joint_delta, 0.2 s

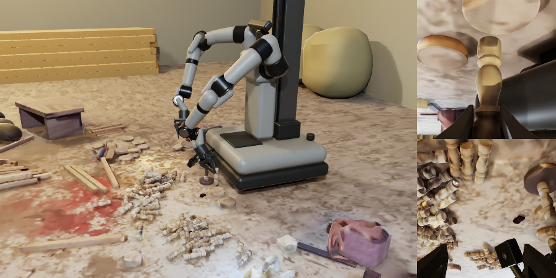R joints -82 40 -123 -91 -120 1 13, 334 -139 201, 14 44 -89, -96 29 0, 54. L joints -56 -6 -113 -47 109 78 19, 264 130 119, -42 47 -78, -75 -66 0, 18. Camera 833 1718 890, -30 -89 -34, -95 32 0

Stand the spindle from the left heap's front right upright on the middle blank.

R499498502501498501501501 L534460486554480503477485
